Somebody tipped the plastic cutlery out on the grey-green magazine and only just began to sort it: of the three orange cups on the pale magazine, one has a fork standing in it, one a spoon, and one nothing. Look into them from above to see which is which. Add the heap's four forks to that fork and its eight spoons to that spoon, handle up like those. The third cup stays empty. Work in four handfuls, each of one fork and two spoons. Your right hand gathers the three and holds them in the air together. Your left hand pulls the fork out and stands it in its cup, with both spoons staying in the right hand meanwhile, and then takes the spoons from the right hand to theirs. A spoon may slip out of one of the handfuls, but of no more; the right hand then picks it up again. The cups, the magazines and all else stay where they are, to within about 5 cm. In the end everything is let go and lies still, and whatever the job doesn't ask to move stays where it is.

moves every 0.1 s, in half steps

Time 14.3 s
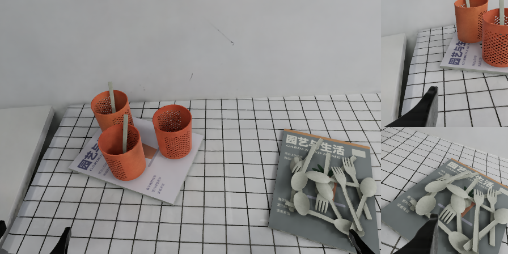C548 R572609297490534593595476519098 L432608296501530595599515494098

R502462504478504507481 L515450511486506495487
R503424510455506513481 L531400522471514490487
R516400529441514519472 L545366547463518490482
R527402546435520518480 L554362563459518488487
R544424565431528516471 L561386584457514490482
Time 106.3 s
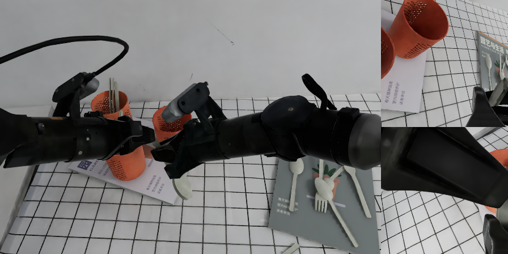C548 R481595324418551527544524587009 L477588327558561554580445477026

L511504517
L507502512
L506500508
L504498506500502500473
L504498506500502500473
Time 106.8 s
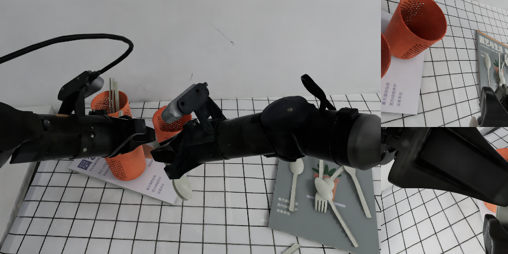C548 R481595324418552526544525587009 L478588328559561553579444476008

L504500506500500500488
L497502510
L496502508
L496502508
L496502506
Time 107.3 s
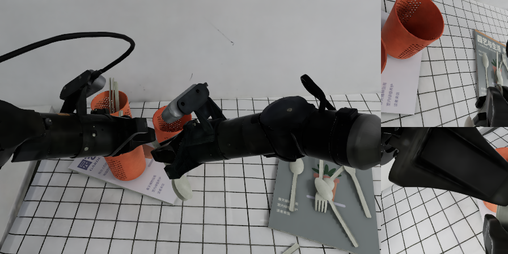C548 R481595324419552527544525586009 L479588328560561553579443476003

L496502506
L496502506
L496502504
L496500504
L496500504
L496500504
L498500504
L498500504
L498500504
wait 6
R500500498500500500519
R500500498500500500519
R500500498500500500513
R500504500 L513498483496508496498
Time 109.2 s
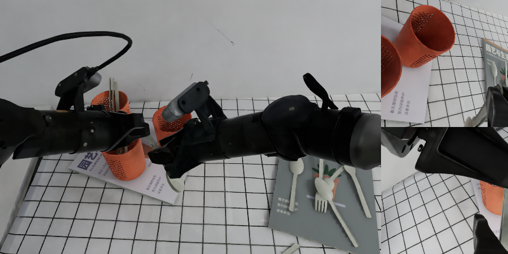C548 R481594324418551527543524587026 L476589332555561557581446478002

R500506502 L519498477494510496498
R500506502 L517498477496510496498
R522494497 L499504488496506496498
R546482493 L476508501
R590492509496508492500 L469460522503502512498
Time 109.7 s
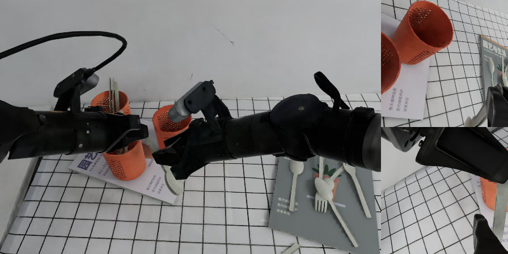C548 R485592323418551527543524587026 L475588331558560555580445477002

R624506533495518484500 L472412542508500527498
R646526544491524477500 L473388559512496537498
R652536543490526473500 L468392562512494543498
R654542533488528473500 L470428570511494549498
R655544525488530473500 L472456577513492557498
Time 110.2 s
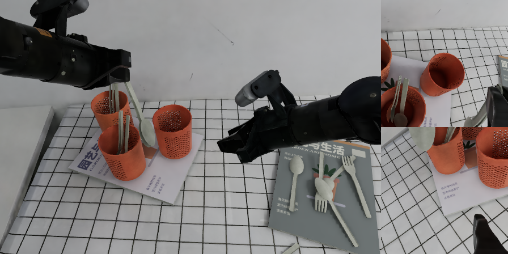C548 R515597330433565536560520577026 L469567345539567563592471473002

R658544513486532473500 L471488580515492557498
R658544505484532473500 L469504580515492553498
R657544493482534473500 L466522566510494535499
R657544483482536473500 L467534554505496516499
R656544471480538473500 L478524533504498506499
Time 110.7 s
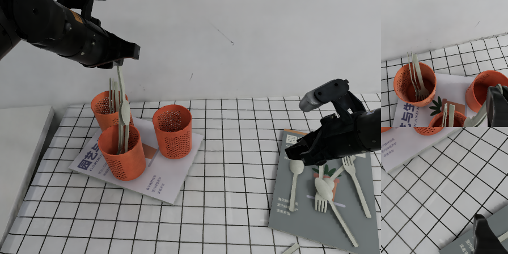C548 R547605330455580541579514559026 L463570358518571568597499475002

R654542463480538473500 L487510519
R653540451478540473500 L498502508
R650538442478542473500 L500500506
R644536432476544473496 L502500504
R641534424476546473500
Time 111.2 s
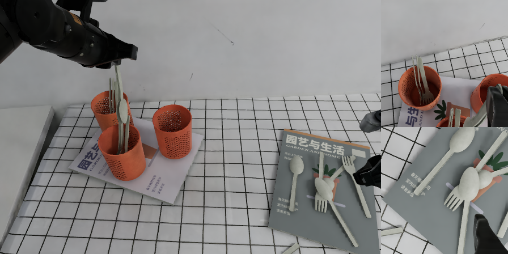C548 R577612319483592536594505533024 L462571360518570569597500475002

R595524445483532483500
R550514471490516491500
R517506491496506498500
R506502496
R506502498
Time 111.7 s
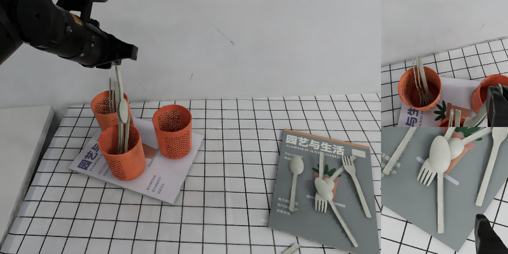C548 R586614313491594532597502523023 L462571360518570569597500475002

R506502498
R504502500
hold
hold
hold
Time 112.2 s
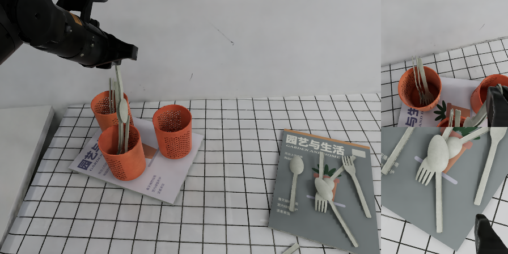C548 R586614313491594532597501523023 L462571360518570569597500475002

hold
R473534490482500495500 L498524496
R445568479465500490500 L499550490
R427592472451500487504 L499576484
R424598470447502485500 L501582480
R449578481465502490500 L501580482
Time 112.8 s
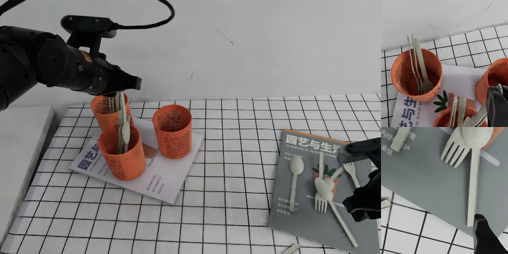C548 R575628308498600505597501523026 L462587357517572567597500475002

R476556491484504493500 L503578482
R494534504 L503566484506500496499
R498528506 L503556486506500496499
R498520504 L505538490
R498516504 L504524492
